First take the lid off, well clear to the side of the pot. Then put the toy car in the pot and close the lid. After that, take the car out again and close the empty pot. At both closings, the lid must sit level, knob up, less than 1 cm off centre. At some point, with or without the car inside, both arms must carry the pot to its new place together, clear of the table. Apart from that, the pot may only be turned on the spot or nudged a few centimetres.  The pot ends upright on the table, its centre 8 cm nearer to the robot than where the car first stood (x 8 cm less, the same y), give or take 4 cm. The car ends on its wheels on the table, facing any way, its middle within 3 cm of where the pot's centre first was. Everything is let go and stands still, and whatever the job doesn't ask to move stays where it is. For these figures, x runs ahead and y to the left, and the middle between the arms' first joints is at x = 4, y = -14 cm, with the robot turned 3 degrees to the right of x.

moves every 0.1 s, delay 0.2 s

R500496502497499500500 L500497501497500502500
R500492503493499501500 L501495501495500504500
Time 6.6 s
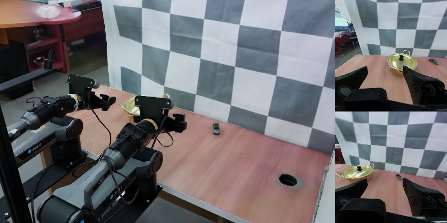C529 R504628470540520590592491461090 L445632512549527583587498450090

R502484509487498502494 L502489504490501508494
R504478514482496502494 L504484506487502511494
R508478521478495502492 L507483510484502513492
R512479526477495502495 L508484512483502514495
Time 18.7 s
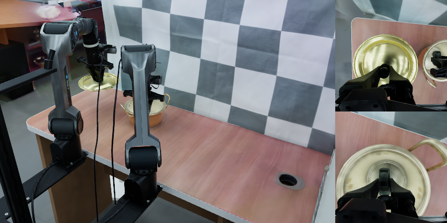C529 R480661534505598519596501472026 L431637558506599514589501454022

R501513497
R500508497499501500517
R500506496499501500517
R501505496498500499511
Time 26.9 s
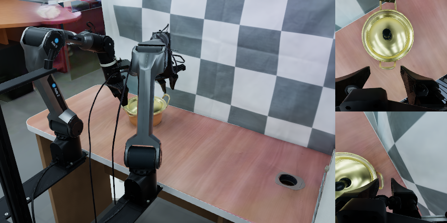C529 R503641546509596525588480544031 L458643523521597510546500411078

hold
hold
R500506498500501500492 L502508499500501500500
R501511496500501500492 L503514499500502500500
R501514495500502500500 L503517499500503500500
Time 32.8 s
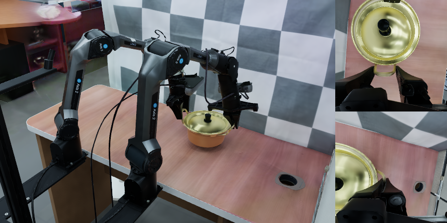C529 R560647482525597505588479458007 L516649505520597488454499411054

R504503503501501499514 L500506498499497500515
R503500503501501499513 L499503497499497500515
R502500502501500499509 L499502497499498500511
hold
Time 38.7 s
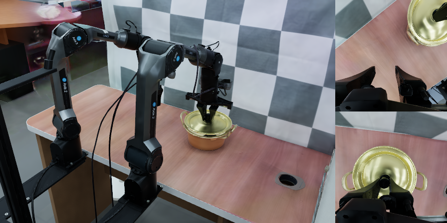C529 R538645495505599512589501454023 L490642517517598505535499407052

R528478477502511498490 L515500493
R535485472501511498490 L520500491
R536488471501510498490 L530500487500500501500
R537490472501508497490 L537500484
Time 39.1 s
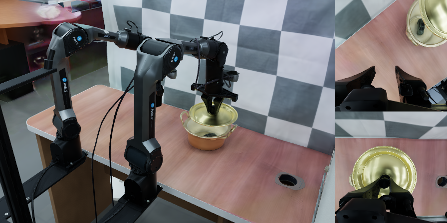C529 R543637492507599513583501444023 L492642516517598506535499406052

R537492472501508498490 L540500481
R537494472500508498490 L539501479499500503500
R537496473500508498490 L538501478498499503500
R536496473500508499490 L538501478498499503500
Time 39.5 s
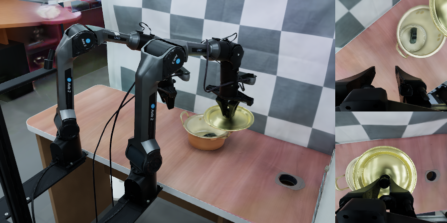C529 R555636483511599513576500435023 L504642512517598507535500406052

R526496480500505499490 L526501484499499503500
R526495480500505499490 L526501484499500501500
R528495478500506498490 L530501483500500500500
R533495474501508498490 L537500481500500498500
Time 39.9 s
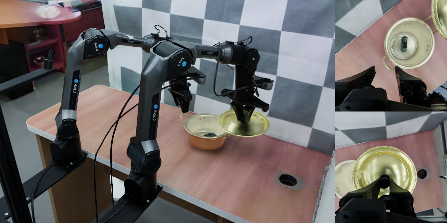C529 R565636476513598512570500429023 L516642506516599506535500406052

R524495480501506498490 L527500484
R526495479501506498490 L526506484
R530495478501506498490 L528511484
R534495476501507497490 L532513482500500501500
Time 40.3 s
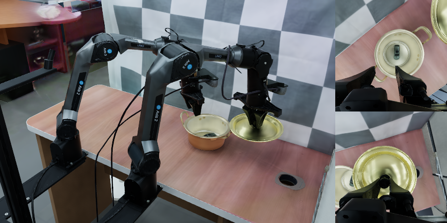C529 R573637469515598511565499424023 L527643501519598506534500406052

R525495480500506498490 L522511485
R513495488500503499490 L512515490499500503500
R505494494 L504517495499499504500
R502494496 L502519497499499505500
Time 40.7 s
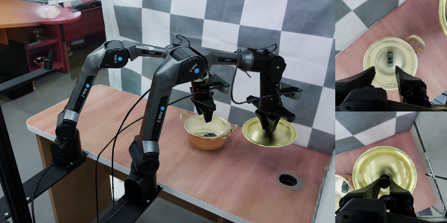C529 R582637463517598511559499419023 L535647497519598506533500406052

R501494496 L501518496499500505500
R501494496 L501515496499500504500
R501495497 L501511496499500503500
R500496498 L501509496
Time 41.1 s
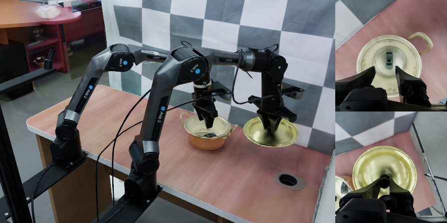C529 R583637463518598511559499419023 L536653497514599505534500406052

R500498499 L502508496499500502500
L502509496
L502509496499500502500
L502506496
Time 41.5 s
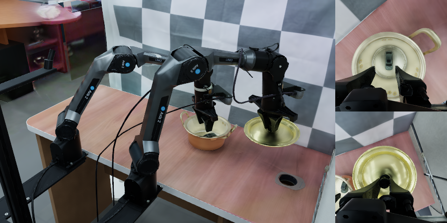C529 R583636462517598511559499419023 L536656496512599505534501406052

L503503496
L503501496
L502500496
L502500496
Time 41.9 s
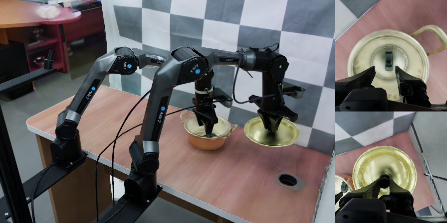C529 R583636462517598511559499419023 L536658496511599505534501406052

L502500496
L501500497
hold
hold
hold
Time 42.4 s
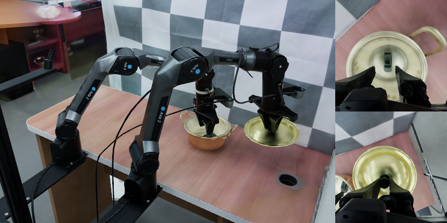C529 R583636462517598511559499419023 L537658496511599505534501406052

L504503500500500500495
L509506500500501500495
L509514500
L507519500
L504524500
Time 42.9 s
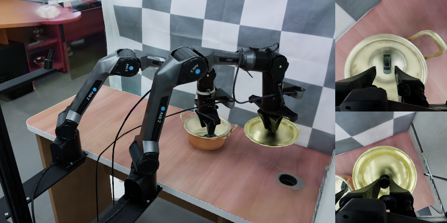C529 R583636462517598511559499419023 L538660496511599505534501406047

L504525501
L503520501
L501516500
L500509500500500500466
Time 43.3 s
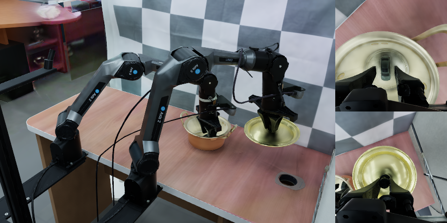C529 R583636462517598511559499419023 L539666496510599504533501406047

L500505501500500500466
L500503501500500500479
L500502501501500500488
L500502501501500500488
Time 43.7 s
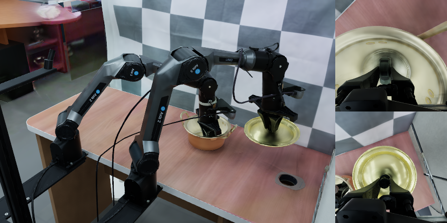C529 R583636462517598511559499419023 L540669496510599504533501406026

L500503500500500500488
L501494500501500498490
L501486500501500496490
L501472500501500495490
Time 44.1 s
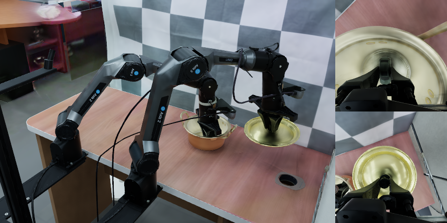C529 R583636462517598511559499419023 L540669496510599504534501406026

L501458501502500493490
L501446501502500492490
L500441500502500492490
L499446500502500493490
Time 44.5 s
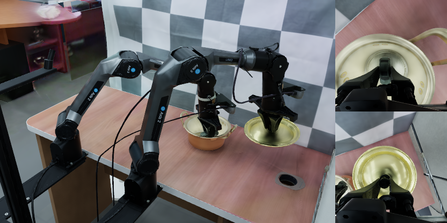C529 R583636462517598511559499419023 L540662496515599505534500406026

L499451500502501494490
L499467500501501496490
L499481500
L498489500
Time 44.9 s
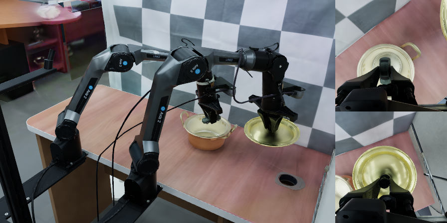C529 R583636462517598511559499419023 L541647496522597507534499406026

L498492500
L499492500
L499492500
L499493501
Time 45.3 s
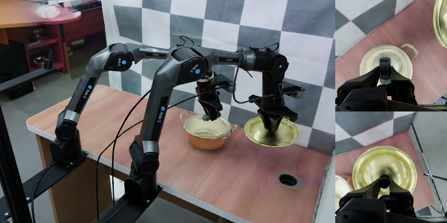C529 R583636462517598511559499419023 L541646496523597507534499406026

L500494500
L500497501
hold
hold
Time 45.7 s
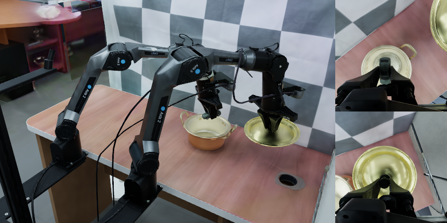C529 R583636462517598511559499419023 L541644496523597507533499406026

hold
R492500505500498500490 L490500506500498501490
R484499510499496500490 L480500512500496501490
R475500516499494501490 L470500518499494502490
R470502522499492501490 L465502524499492501490
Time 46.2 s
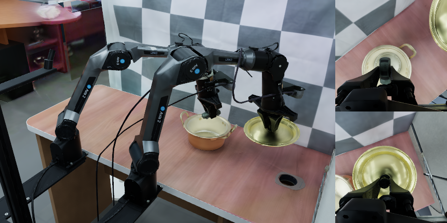C529 R582635462517598511559499419023 L539643496523597507533499406026

R470503522499492501490 L465502525499492501490
R469502522499492501490 L465503525499492501490
R469502523499492501490 L465504524499493501490
R468502523499492501490 L464505523499493501490
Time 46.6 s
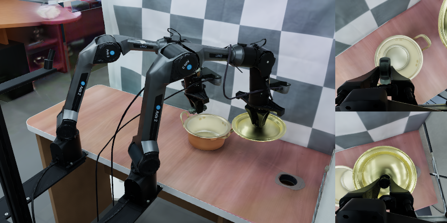C529 R573635468515598512566499425023 L527642503520598508541499409026

R478503516499494501490 L476505515499495500490
R478503515499494501490 L477507515499495500490
R474503518498494501490 L474509517499494500490
R469503520498493501490 L467511519499493501490
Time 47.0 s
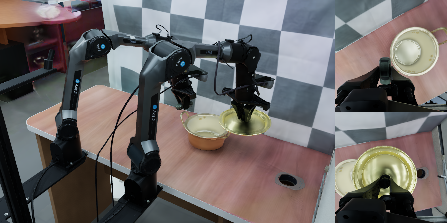C529 R564634475513598513572500430023 L516642511517598509548500412026

R476503516499494501490 L476508515499495500490
R476503514499494501490 L477510515499495500490
R473503516499494501490 L474513517499494500490
R468503520499493501490 L468516519498493501490
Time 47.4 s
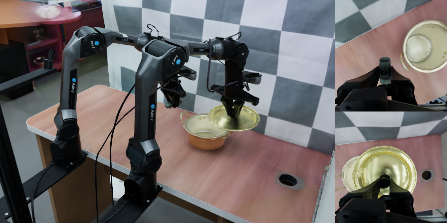C529 R556634481511599513577500436023 L507644516515598510553500415026

R476503515499494501490 L477513514499495500490
R476504514498494501490 L477514514499495500490
R474505515498494501490 L475516515499494500490
R469506518498493502490 L469519518498493501490
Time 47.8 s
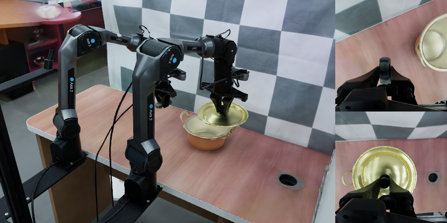C529 R548634486510599514581500442023 L498647522513599510558501419026

R476505513498495502490 L478515514499495500490
R482512508498494502490 L479517513499495500490
R486520505497494502490 L477520514499494500490
R487524505497493502490 L474523516499494500490
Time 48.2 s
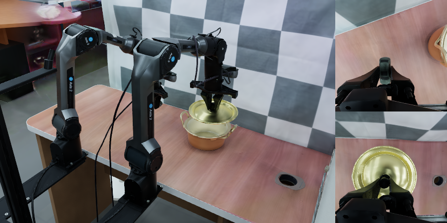C529 R541634492508599514585500448023 L489651528511599510563501422026

R491530506498492502490 L479531512498492501490
R494536504498491502490 L487539507498492501490
R497535503498494502490 L494540503498493501490
R497530502499496501490 L497537500499495501490
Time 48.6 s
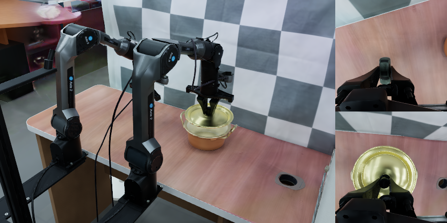C529 R538640492506599512588500453023 L481658532509599510568501427026

R497522503 L499527500499497501490
R497517502 L499520500
R497512502499499501524 L498514500500499500521
R497510502499499502524 L498510499500499500521
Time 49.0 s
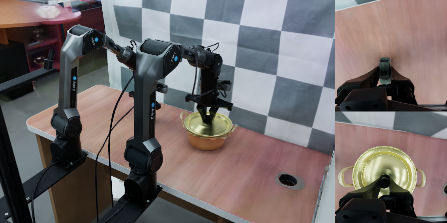C529 R538647492506599511590500456023 L481667532509599509571500429026

R496509502499499502516 L497508499500499501514
R496508501 L497508499
R497508501 L497508499
R497508501 L497508498
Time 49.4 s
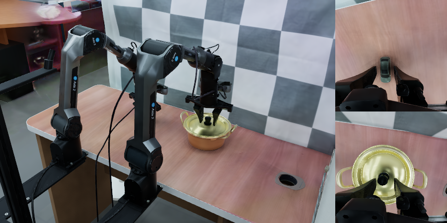C529 R538648492505599511590500456045 L481668533509599509571500429045

R497506501 L497507498
R497493500500499500500 L498493498
R497480499502500498500 L498480499
R494461494504500497515 L494461494499500500515
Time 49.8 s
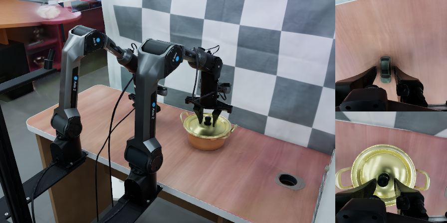C529 R537649493504599511590501457045 L481669532508599509571501430045

R492445489506500495515 L491445490500500500515
R490442486506500495517 L490442488500500500518
R489446485506500496510 L489446487499500500511
R493466489503501498505 L492466490499500500506
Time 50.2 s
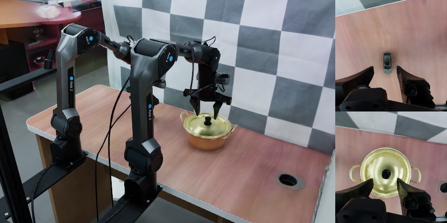C529 R536639492508598516590499457062 L479658531508599510572501430062

R496481494 L496481493
R498492497 L500492496
R499495497 L501494498
R500495498 L501494498
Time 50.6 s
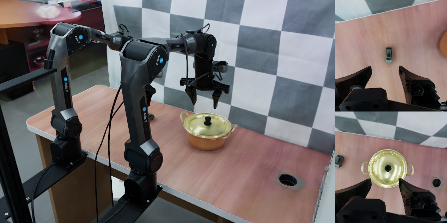C529 R534629489510598519590499457070 L476649529507599510572502431070

R500495498 L502494498
R500495498 L502495498
R500496499 L502496499
R500498499 L501498499
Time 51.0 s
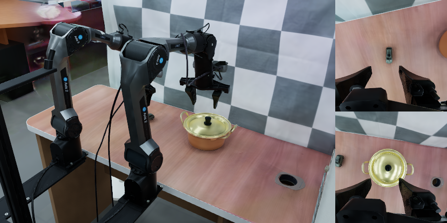C529 R533628489510598519590499457070 L476648529507599510572501431070

hold
hold
hold
hold
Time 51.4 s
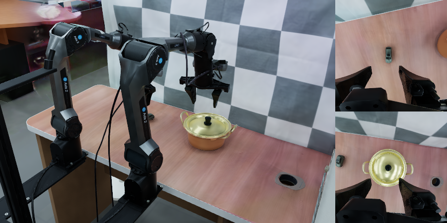C529 R533628489511598519590499457070 L476647528508599509572501431070

hold
hold
hold
hold
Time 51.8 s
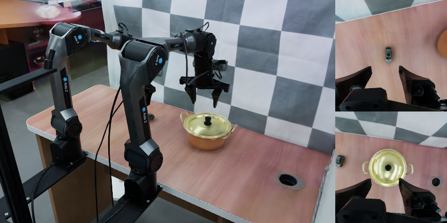C529 R533628489511598519590499457070 L476647528508599509572501431070

hold
hold
hold
hold
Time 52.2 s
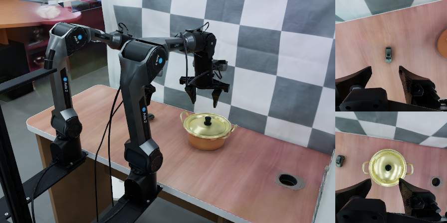C529 R533628489511598519590499457070 L476647528508599509572501431070

hold
hold
hold
hold
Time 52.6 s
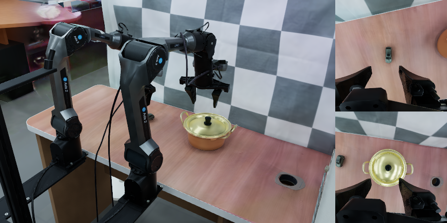C529 R533628489511598519590499457070 L476647528508599509572501431070

done
